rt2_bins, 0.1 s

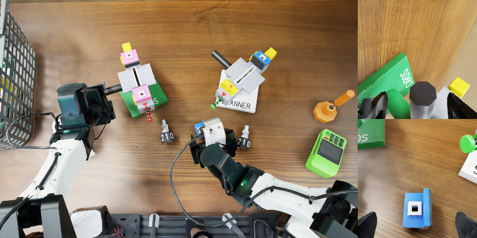R 253 -37 60, 77 27 -58, 34 -94 1, 77. L 365 256 97, 74 -10 -67, 67 23 71, 56. Camera 30 32 906, 30 1 -95, 0 -100 -1

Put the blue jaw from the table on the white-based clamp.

0 128 128 128 128 128 128 61 123 127 139 128 127 124 101
